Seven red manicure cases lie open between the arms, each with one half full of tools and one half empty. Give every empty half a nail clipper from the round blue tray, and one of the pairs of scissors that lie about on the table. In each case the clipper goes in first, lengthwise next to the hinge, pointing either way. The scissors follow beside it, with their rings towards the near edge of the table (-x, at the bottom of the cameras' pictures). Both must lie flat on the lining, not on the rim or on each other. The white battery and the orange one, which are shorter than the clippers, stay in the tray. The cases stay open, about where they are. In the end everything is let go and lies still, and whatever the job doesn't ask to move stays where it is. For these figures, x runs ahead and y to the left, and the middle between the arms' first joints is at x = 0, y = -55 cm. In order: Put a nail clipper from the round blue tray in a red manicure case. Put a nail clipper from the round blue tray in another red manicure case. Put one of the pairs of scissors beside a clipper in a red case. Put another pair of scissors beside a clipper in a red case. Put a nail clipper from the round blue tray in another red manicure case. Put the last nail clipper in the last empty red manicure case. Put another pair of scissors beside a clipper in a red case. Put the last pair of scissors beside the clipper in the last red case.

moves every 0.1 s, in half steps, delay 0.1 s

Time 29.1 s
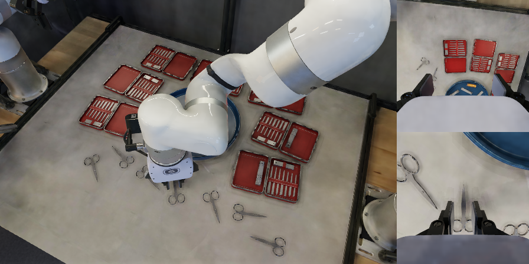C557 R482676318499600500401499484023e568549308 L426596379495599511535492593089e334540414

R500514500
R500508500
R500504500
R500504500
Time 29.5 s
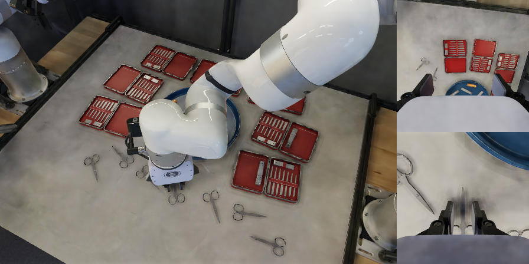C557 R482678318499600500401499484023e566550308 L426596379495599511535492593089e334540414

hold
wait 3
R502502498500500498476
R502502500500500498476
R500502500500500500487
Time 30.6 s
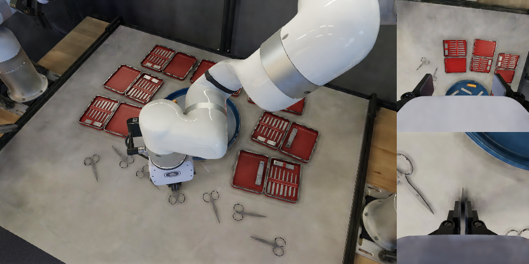C557 R482677318500600500401500484005e567550308 L426596379495599511535492593089e334540414

hold
R500478500
R500458500
R502450529500504502496
R508454556500508500496
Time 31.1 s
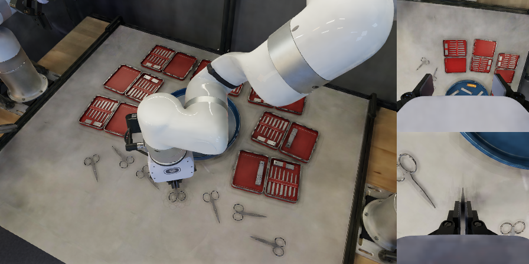C557 R483671319500600500401500484005e570548308 L426596379495599511535492593089e334540414

R518464594500516500496
R519474612500518502496
R526488623502520500496
R524496619502520500496
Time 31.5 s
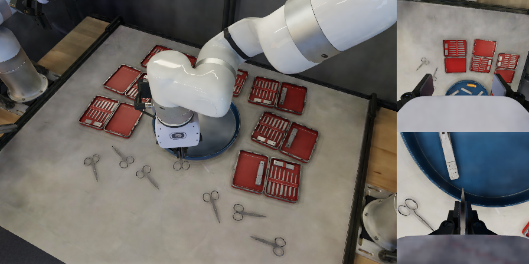C557 R488665342500600500400500496005e573547312 L426596379495599511535492593089e334540414

R525500617500520500496
R526500621500522500496
R524498621500520500496
R524498621500520500496
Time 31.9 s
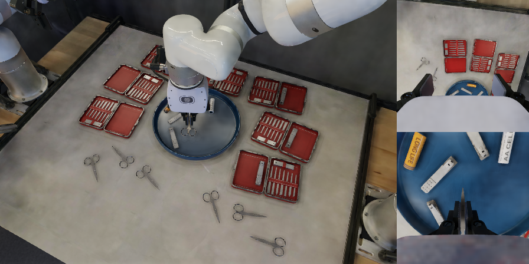C557 R493665367501600500401501511005e573550320 L426596379495599511535492593089e334540414

R522498623502520500496
R522498623502518500496
R522498621502520502496
R524498623502520502496
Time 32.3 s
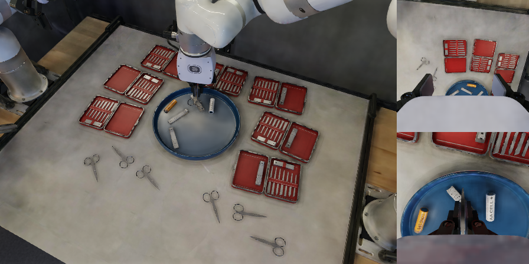C557 R498665392500600500403500525005e571557329 L426596379495599511535492593089e334540414

R524512623500520500496
R522524623502520500496
R518528594502514500496
R512524569502510500496
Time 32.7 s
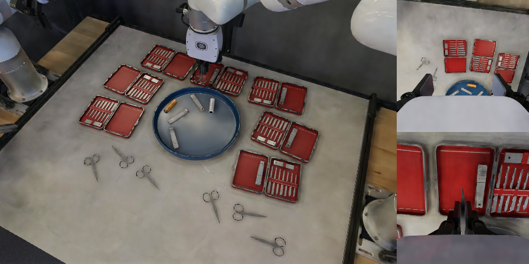C557 R504670415501600500407501538005e569567338 L426596379495599511535492593089e334540414

R501512533
R498502510
hold
hold
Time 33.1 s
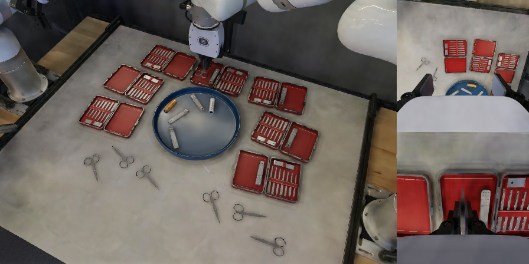C557 R504671420500600501408500540005e568572342 L426596379495599511535492593089e334540414

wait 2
R498514498
R498526498
R500528498
R502520498
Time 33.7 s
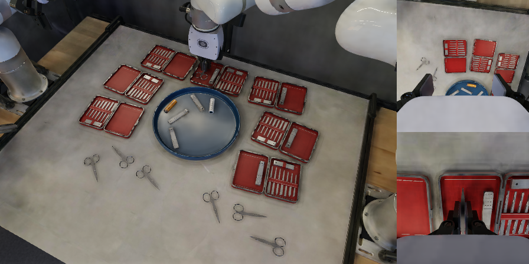C557 R504675419500600501408500540005e568573342 L426596379495599511535492593089e334540414

R500510500
R500504500
R500504500498500500514
R500502500500500500510
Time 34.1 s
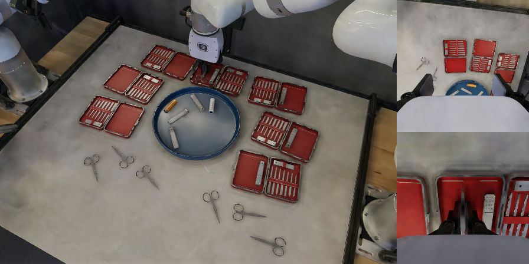C557 R504677419501600500408500540007e567574343 L426596379495599511535492593089e334540414

R500500502500500502506
hold
hold
hold
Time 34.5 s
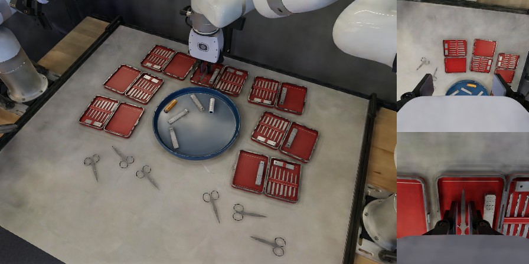C557 R504677419500600500408500540014e568573343 L426596379495599511535492593089e334540414

hold
R500480500
R500458500
R500448474502516500509
R500454445502534500509
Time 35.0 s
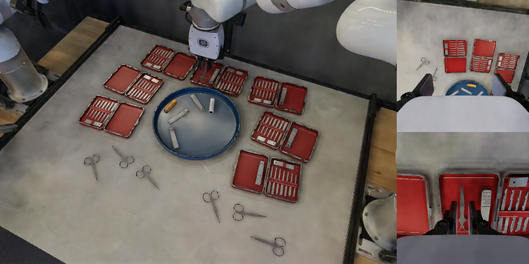C557 R504670418500600501411499546016e569569339 L426596379495599511535492593089e334540414

R503472403498550500506
R508486382498564500500
R513498373498564498500
R513502375498564498500
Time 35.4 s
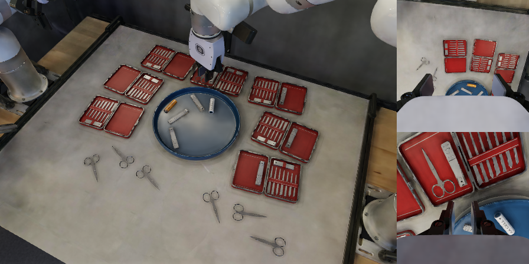C557 R504665395499600501442499581022e571555326 L426596379495599511535492593089e334540414

R513504375498566498500
R513504375498566500500
R513504377498566500500
R515504377498566498500
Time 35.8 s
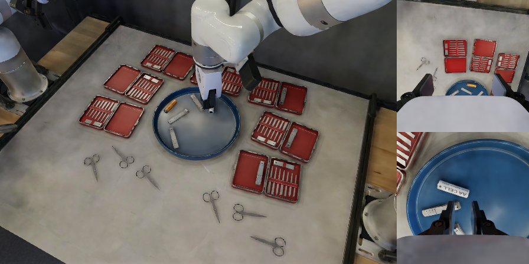C557 R505665369499600501493499600022e576546312 L426596379495599511535492593089e334540414

R511502376498564500500
R511502378498564500500
R511502378498564498500
R509502378500564498500
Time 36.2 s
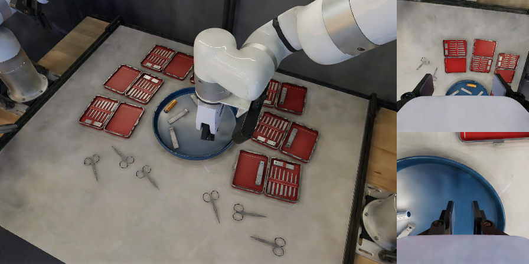C557 R506665343500600500546500589022e582540302 L426596379495599511535492593089e334540414

R509502378500564500500
R509502378498564500500
R509496378498564500500
R507488378500564500500
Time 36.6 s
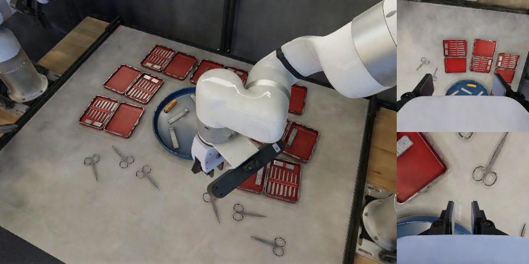C557 R507665317500600500586500552022e588537296 L426596379495599511535492593089e334540414

R506490406500546500500
R504492436500528500500
R503496470500514500500
R500498490
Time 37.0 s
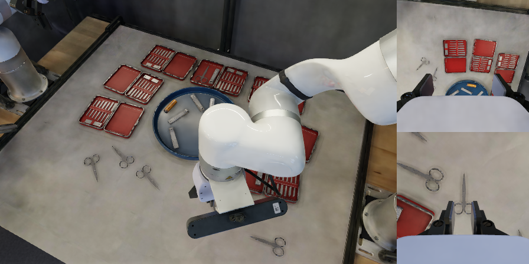C557 R508663302500600500596500528022e592536294 L426596379495599511535492593089e334540414

hold
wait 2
R500528500
R500556500
R508562501
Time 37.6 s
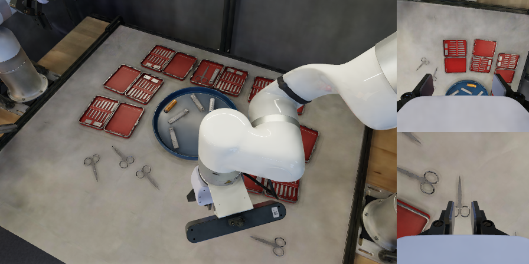C557 R507668302499600500596501528022e589537294 L426596379495599511535492593089e334540414

R506552499
R504536499
R506526499
R500514500
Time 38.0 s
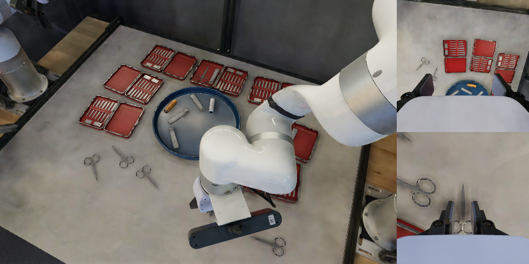C557 R508676302499600500596501528022e582539293 L426596379495599511535492593089e334540414

R502508500
R500504500500500500493
R500502500500500500493
R500502500500500500495
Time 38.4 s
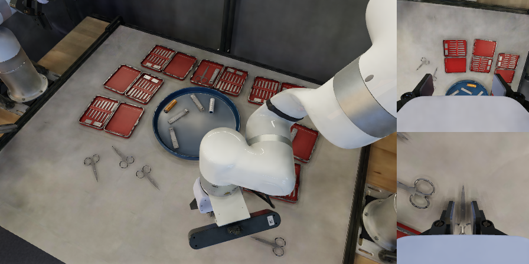C557 R508678302500600500596500528017e581540293 L426596379495599511535492593089e334540414

R500502500
hold
hold
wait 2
R500502498500500500485
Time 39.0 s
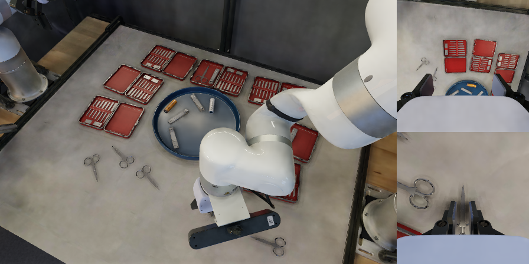C557 R508678302500600500596500528016e581540293 L426596379495599511535492593089e334540414

R500502498500500500485
R500502498500500498493
hold
hold
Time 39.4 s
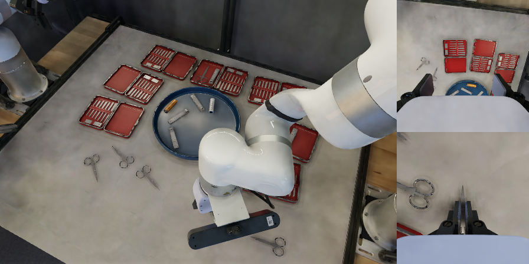C557 R508678302500600500596500528005e582540293 L426596379495599511535492593089e334540414

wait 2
R502480500
R502458500
R501450508500480502496
R506452515500460502496
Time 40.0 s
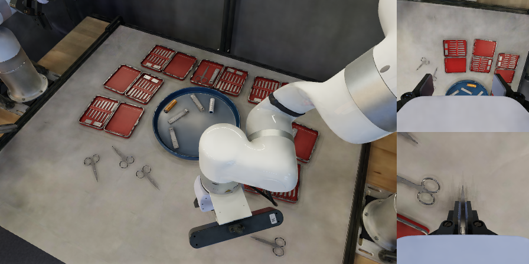C557 R509671302501600500593499536005e586538294 L426596379495599511535492593089e334540414

R516462527500442502496
R519470531500424502496
R525484532500424500496
R525494532500424500496
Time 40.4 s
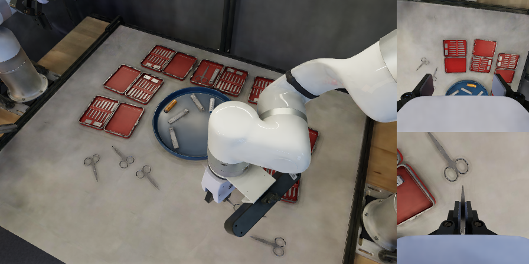C557 R513665308500600500560500580005e594536295 L426596379495599511535492593089e334540414

R527500534500424500496
R525500534498424500496
R527498534500424500496
R525498534500424502496
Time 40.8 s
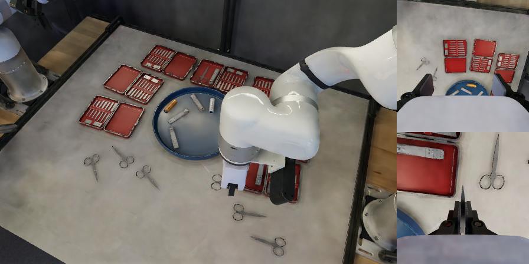C557 R519666315500600500501500600005e598535296 L426596379495599511535492593089e334540414

R525498532500422500496
R527498534500424500496
R525498534500424500496
R527500534500424500496
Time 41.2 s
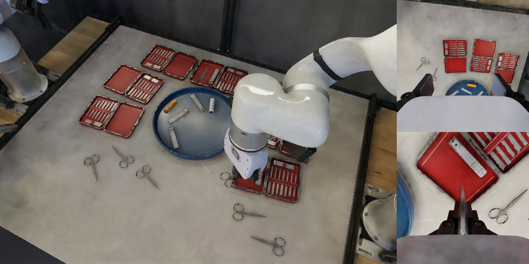C557 R524665322500600500440500580005e600535297 L426596379495599511535492593089e334540414

R525514532500424500496
R527526534500424500496
R524530526500442500496
R515528519500464500496
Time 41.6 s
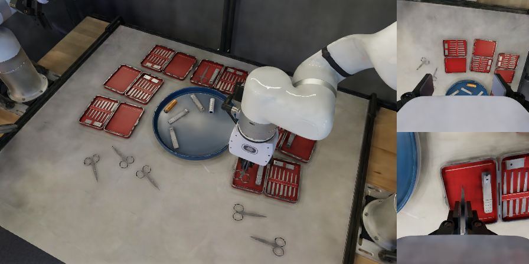C557 R529670329499600500407499535005e600535298 L426596379495599511535492593089e334540414

R509516507498484498496
R504504503
R497498504
hold
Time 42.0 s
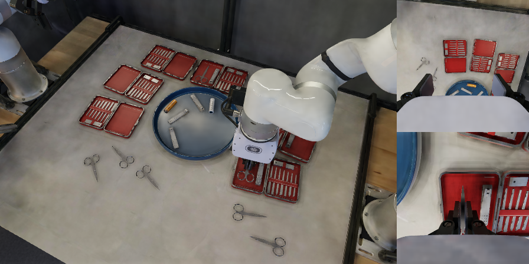C557 R530672330500600499404500529005e597535298 L426596379495599511535492593089e334540414

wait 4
R500512500
R500524500
R504524499
R504518499
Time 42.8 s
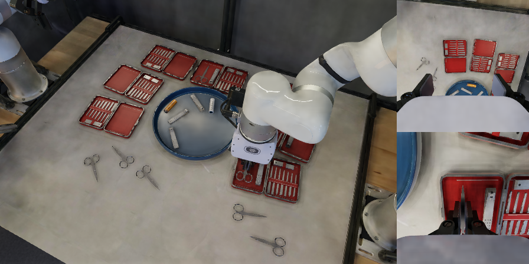C557 R530675330500600500404500529005e595536299 L426596379495599511535492593089e334540414

R502510498
R500506498
R500504498500500500514
R500502498502498500510
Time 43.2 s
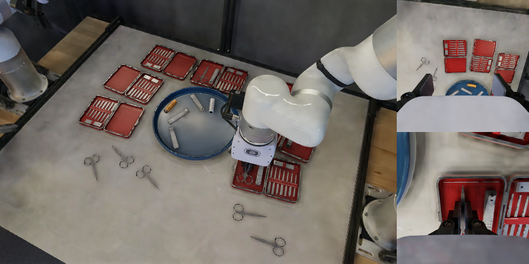C557 R530676330500600500404500529007e593536299 L426596379495599511535492593089e334540414

R500500498500498500507
hold
hold
hold
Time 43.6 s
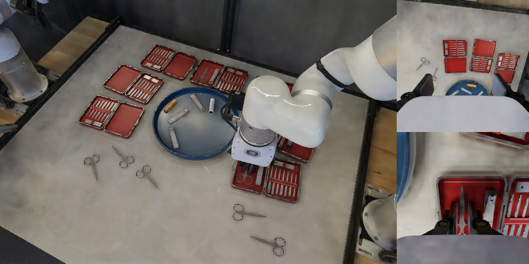C557 R530677330500600500404500529014e595536299 L426596379495599511535492593089e334540414

hold
R500480500
R500458500
R496452485502524502508
R497456469502546502508
R500470445500564500506
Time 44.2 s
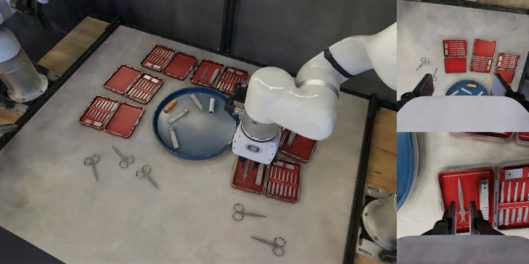C557 R530668327500600500411500546020e602535297 L426596379495599511535492593089e334540414

R498480431500584500500
R501492425500584500500
R501498425500584500500
R503506426500584500500
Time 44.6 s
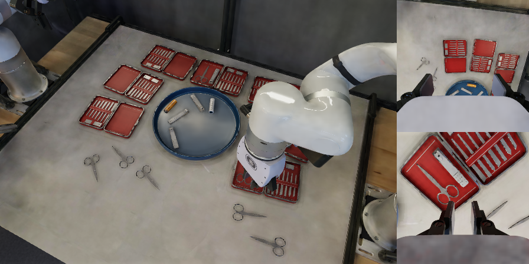C557 R530665312500600500463500593022e608534294 L426596379495599511535492593089e334540414

R503510426500584500500
R505518444500562500500
R504524462500538500500
R505518481500520498500
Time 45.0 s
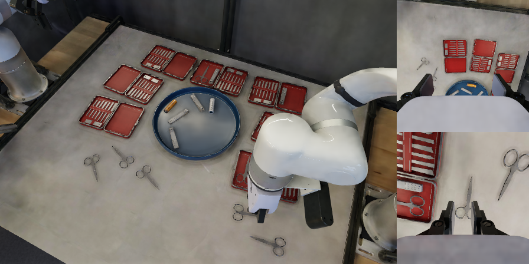C557 R530668301499600500511500599022e609534293 L426596379495599511535492593089e334540414

R505506495
hold
hold
R500524500
R500546500
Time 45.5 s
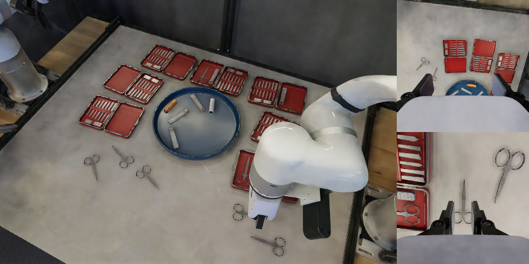C557 R529670299499600501515500599022e605534293 L426596379495599511535492593089e334540414

R508544499
R506528499
R502514500
R502508500
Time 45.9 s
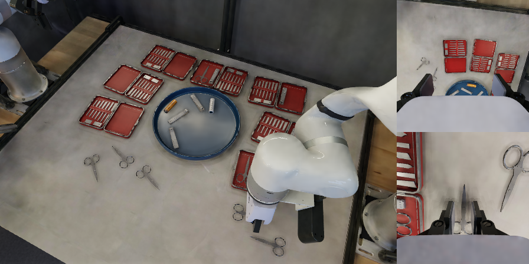C557 R531677299500600501515500599022e598535294 L426596379495599511535492593089e334540414

R502504500498500500493
R502502500498500500493
R500502500500500500495
hold
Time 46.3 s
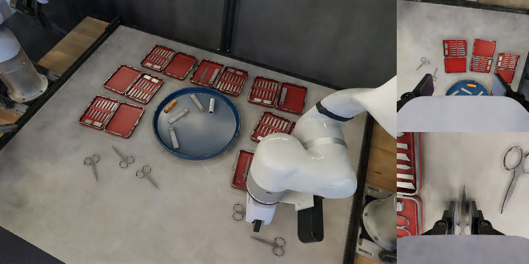C557 R530677299500600500515500599016e598535294 L426596379495599511535492593089e334540414

hold
hold
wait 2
R502500500500500500485
R502500500500500500485
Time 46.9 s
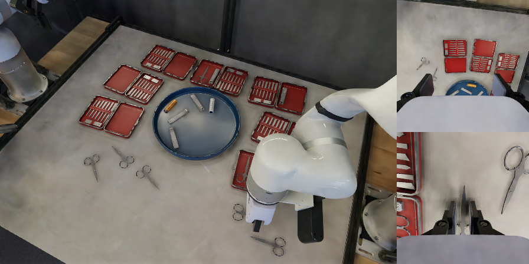C557 R531678299500600500515500599008e597535294 L426596379495599511535492593089e334540414

R502500500500500500493
hold
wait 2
R500480500
R500458500
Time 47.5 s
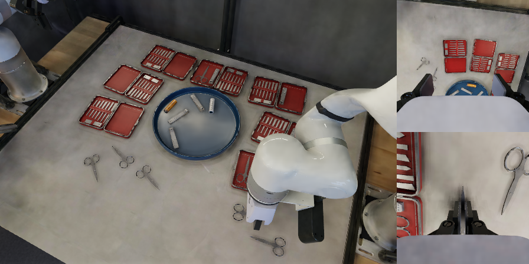C557 R532676299501600500515500599005e600535294 L426596379495599511535492593089e334540414

R504450525500488502496
R515454549500478502496
R532464582500472502496
R543472602502460502496
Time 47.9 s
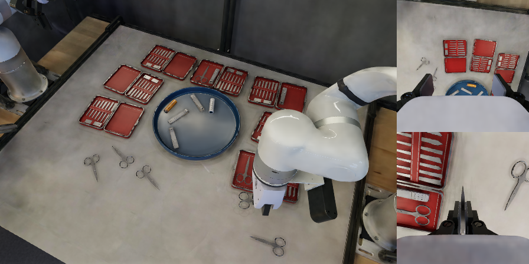C557 R535667309500600500496500600005e611534293 L426596379495599511535492593089e334540414

R548486609500462500496
R548496607500462500496
R548500607500462500496
R548500607500462500496
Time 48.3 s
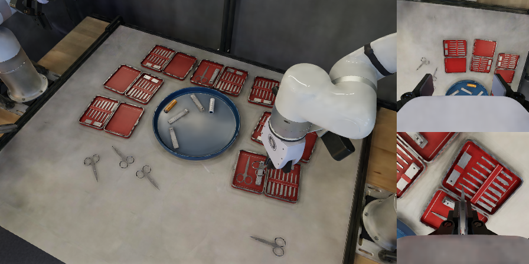C557 R546666332501600500462500593005e616534294 L426596379495599511535492593089e334540414

R548500609500462502496
R548498609500462502496
R550498609500462500496
R548498611500462500496
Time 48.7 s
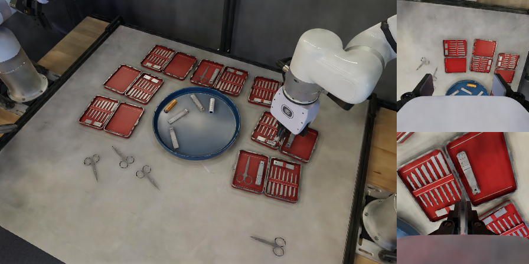C557 R556666354500600500433500574005e613535298 L426596379495599511535492593089e334540414

R550498611500462500496
R550498611502462500496
R549512613502460500496
R550526611502460498496
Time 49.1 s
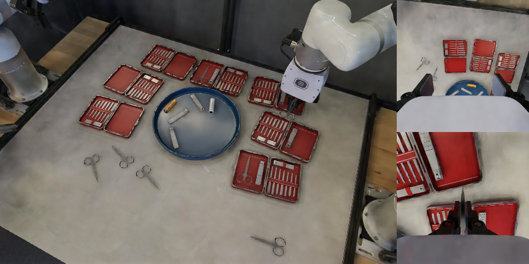C557 R567667377499600499412499547005e603536305 L426596379495599511535492593089e334540414

R542528585503472496496
R527526561500482498496
R510514530500490500496
R501502508
